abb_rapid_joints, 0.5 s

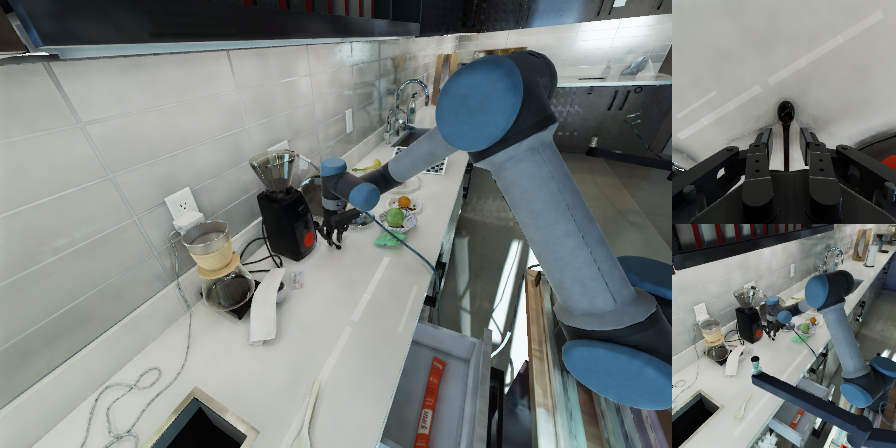R joints -201 -51 91 -138 -91 189, 702 -132 26, 12 -7 -99, 50 87 0, 28. Camera 288 525 591, 44 -72 -54, -88 -47 -8
MoveAbsJ [-201.1,-51.0,90.7,-137.7,-91.1,188.6], vmax, fine, tool0;
g_MoveTo 27.8;

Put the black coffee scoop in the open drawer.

MoveAbsJ [-201.1,-50.8,90.7,-138.0,-91.0,187.9], vmax, fine, tool0;
g_MoveTo 17.7;
